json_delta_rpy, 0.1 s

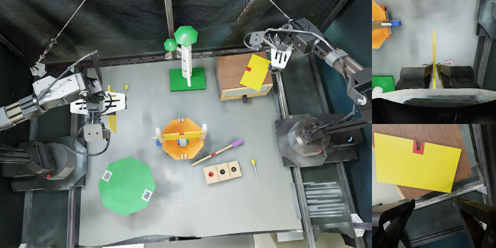R 279 -374 143, 1 1 -100, 93 -36 1, 61. L 106 214 253, 1 2 -100, 1 100 2, 4. Camera -184 -12 1019, 28 -1 -96, -9 -100 -1

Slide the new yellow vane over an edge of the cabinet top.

{"right": {"grip": 1.00}, "left": {"grip": 0.00}}
